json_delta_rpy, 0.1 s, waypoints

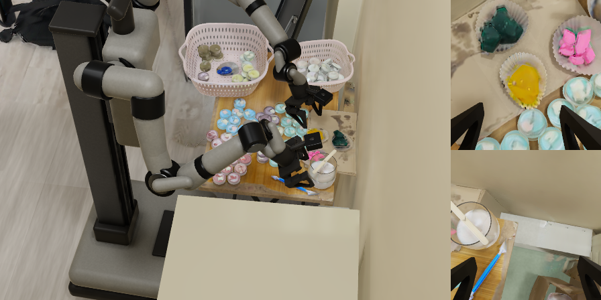R 562 -181 184, 65 17 -74, 26 -97 1, 89. L 552 106 72, 42 -26 -87, -54 -84 -1, 68. Base. Camera 559 -1402 1782, -11 61 -78, 98 18 0

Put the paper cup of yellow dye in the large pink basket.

{"right": {"position": {"x": 0.3, "y": -0.4, "z": 0.6}, "rotation": {"roll": 0.3, "pitch": -0.1, "yaw": 0.3}}, "left": {"position": {"x": 2.2, "y": -2.1, "z": 1.1}, "rotation": {"roll": 0.4, "pitch": 0.3, "yaw": 0.4}, "grip": 0.76}}
